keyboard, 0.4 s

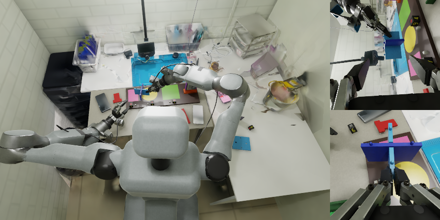R -107 1032 735, -69 72 4, 11 5 99, 7. L -222 1006 619, 57 10 82, 1 99 -13, 69. Camera 1140, 1 87 50, 100 -1 0

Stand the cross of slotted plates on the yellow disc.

R> d32 f31 w35 i2 q13 j1 x7
